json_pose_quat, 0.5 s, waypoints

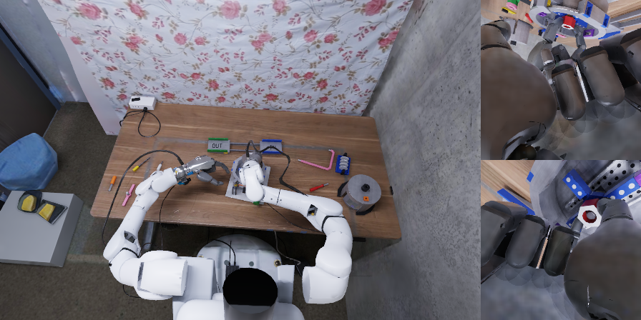R 552 -14 89, -5 -25 -97, -98 18 0, 25, tips -57 -147 228, -56 -181 230, -21 -142 134, -1 -145 130, 17 -145 120. L 468 102 157, -15 -66 -74, 90 -40 17, 46, tips -81 140 217, -80 197 217, -35 150 115, -15 151 116, 7 157 113. Camera -93 26 1264, 51 0 -86, 5 -100 2
{"right": {"position": [0.552, -0.014, 0.089], "rotation": [0.097, 0.637, -0.761, 0.080], "gripper": 0.025, "thumb": [-0.057, -0.147, 0.228], "index": [-0.056, -0.181, 0.230], "middle": [-0.021, -0.142, 0.134], "ring": [-0.001, -0.145, 0.130], "little": [0.017, -0.145, 0.120]}, "left": {"position": [0.468, 0.102, 0.157], "rotation": [0.260, 0.799, 0.481, -0.251], "gripper": 0.046, "thumb": [-0.081, 0.140, 0.217], "index": [-0.080, 0.197, 0.217], "middle": [-0.035, 0.150, 0.115], "ring": [-0.015, 0.151, 0.116], "little": [0.007, 0.157, 0.113]}}

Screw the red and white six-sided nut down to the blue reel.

{"right": {"position": [0.552, -0.015, 0.088], "rotation": [0.098, 0.637, -0.760, 0.082], "gripper": 0.041, "thumb": [-0.060, -0.141, 0.229], "index": [-0.058, -0.187, 0.231]}, "left": {"position": [0.468, 0.102, 0.156], "gripper": 0.048}}
